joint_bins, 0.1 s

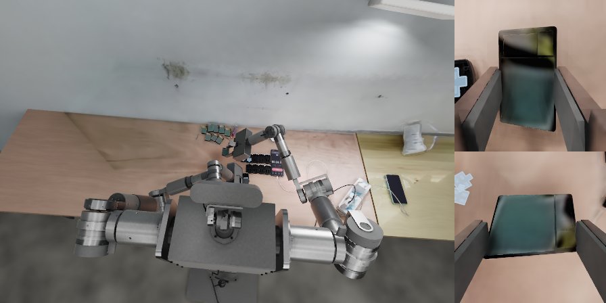R joints 145 -92 -118 -58 57 88 -56, 502 26 91, 2 64 -77, 100 -4 0, 48. L joints -106 -102 161 -104 -18 89 8, 320 -80 50, 3 -52 -86, -100 -6 0, 27. Camera -125 -10 1236, 48 3 -88, 9 -100 1

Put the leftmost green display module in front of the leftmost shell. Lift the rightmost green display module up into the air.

128 128 128 128 128 128 128 119 126 117 128 141 132 141 127 66
